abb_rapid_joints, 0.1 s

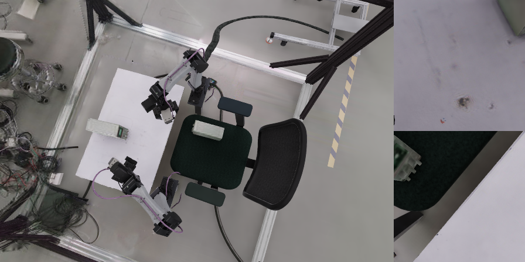R joints 55 84 68 -69 -21 -74, 102 -108 170, -25 27 -93, 76 65 -2, 90. L joints -27 57 48 -44 -8 -8, 253 254 196, 59 -15 -79, -28 -96 -2, 89. Camera -154 119 1391, 5 -15 -99, -96 -29 -1
T_ROB_R: MoveAbsJ [55.0,84.2,68.1,-69.1,-20.8,-74.1], vmax, fine, tool0;
T_ROB_R: g_MoveTo 89.6;
T_ROB_L: MoveAbsJ [-27.5,57.3,47.9,-43.7,-7.7,-8.1], vmax, fine, tool0;
T_ROB_L: g_MoveTo 88.6;

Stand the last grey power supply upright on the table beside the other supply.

T_ROB_R: MoveAbsJ [65.7,86.1,63.8,-68.6,-25.6,-87.8], vmax, fine, tool0;
T_ROB_L: MoveAbsJ [-21.2,54.8,50.9,-51.1,-0.8,-1.0], vmax, fine, tool0;
T_ROB_L: g_MoveTo 89.6;
